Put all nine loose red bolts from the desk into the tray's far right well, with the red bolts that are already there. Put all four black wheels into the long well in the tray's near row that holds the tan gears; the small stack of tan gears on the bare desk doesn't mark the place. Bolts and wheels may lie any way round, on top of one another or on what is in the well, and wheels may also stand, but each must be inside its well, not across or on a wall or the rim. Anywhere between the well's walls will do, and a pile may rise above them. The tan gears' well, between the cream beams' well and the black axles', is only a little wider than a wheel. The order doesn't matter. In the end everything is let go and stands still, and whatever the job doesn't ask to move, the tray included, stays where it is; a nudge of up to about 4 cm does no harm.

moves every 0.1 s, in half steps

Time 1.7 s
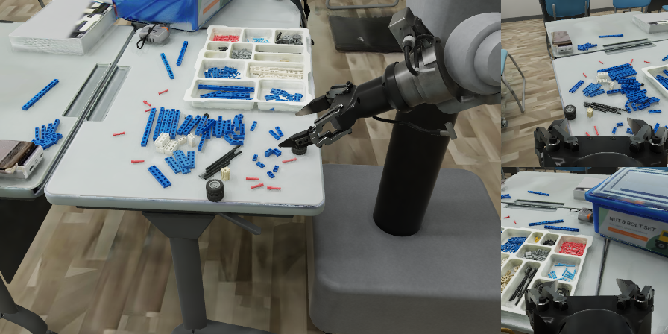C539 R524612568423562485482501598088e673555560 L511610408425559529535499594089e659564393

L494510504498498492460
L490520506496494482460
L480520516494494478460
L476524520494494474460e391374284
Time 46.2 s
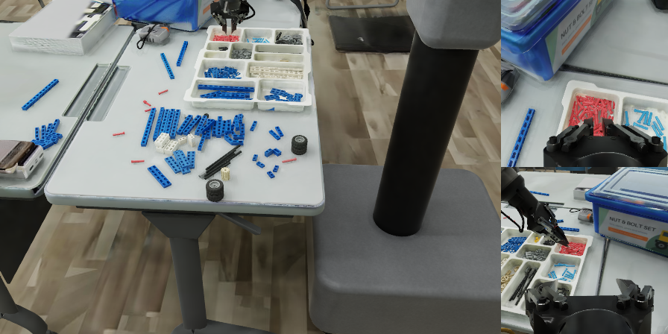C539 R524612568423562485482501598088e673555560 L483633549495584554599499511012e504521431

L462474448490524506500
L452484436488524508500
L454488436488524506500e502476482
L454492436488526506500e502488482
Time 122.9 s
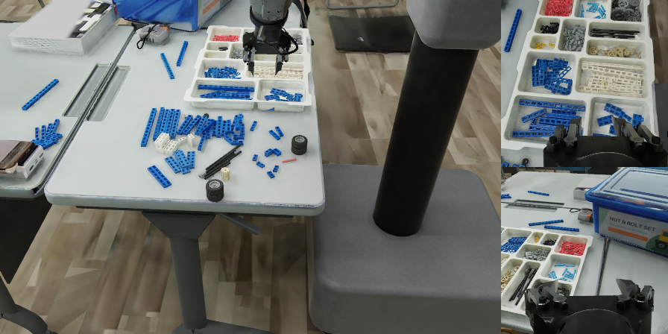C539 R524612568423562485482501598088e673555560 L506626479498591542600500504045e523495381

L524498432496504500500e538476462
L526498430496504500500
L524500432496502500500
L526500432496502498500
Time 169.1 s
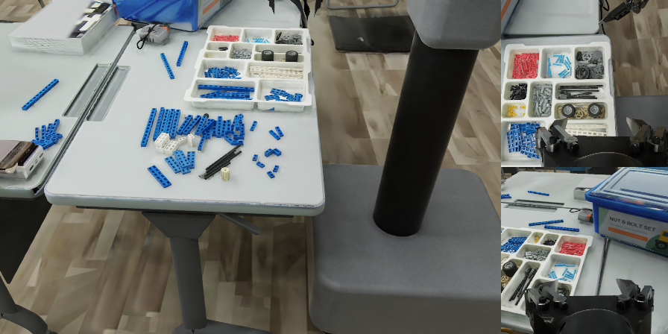C539 R524612568423562485482501598088e673555560 L523607512503595532600499493087e517476416

hold
hold
hold
hold
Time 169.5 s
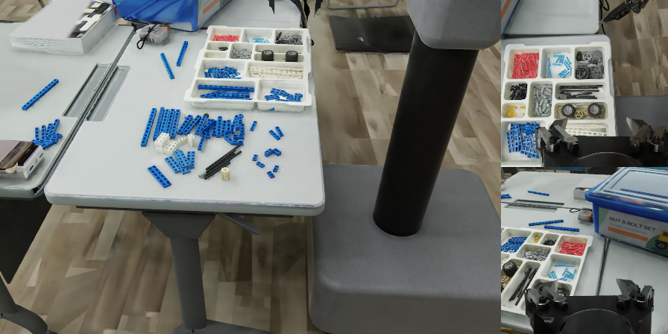C539 R524612568423562485482501598088e673555560 L523607512503595532600499493087e517476416

done
